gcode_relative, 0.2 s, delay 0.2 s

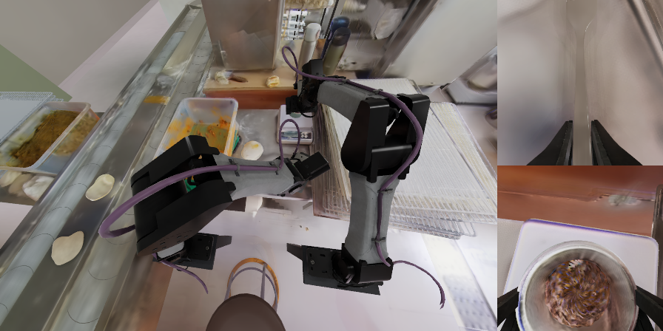R 600 -138 38, 57 7 -82, 14 -99 1, 77. L 278 -113 -15, 43 -19 -88, -42 -91 -1, 13. Camera 59 0 516, 43 11 -90, 10 -99 -7

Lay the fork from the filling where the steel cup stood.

T1 G91 G1 X1.3 Y-0.4 Z0.8 A0.0 B0.0 C0.0 S73.8
T2 G91 G1 X-0.2 Y0.2 Z-0.9 A0.1 B0.0 C0.0 S9.3
